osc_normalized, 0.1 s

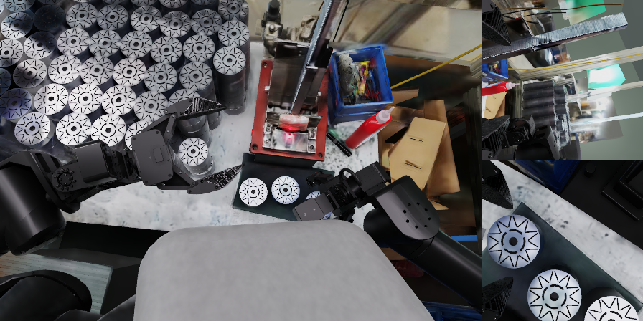R 283 -170 44, -5 7 -100, 78 62 1, 92. L 313 53 396, 47 -88 -4, -87 -46 -20, 92. Camera 147 20 849, 26 5 -96, 18 -98 0

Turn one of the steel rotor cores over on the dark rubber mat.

[-0.001, 0.002, -0.037, 0.000, 0.000, 0.000, -1.00, -0.006, -0.019, -0.031, -0.005, -0.003, -0.021, -1.00]
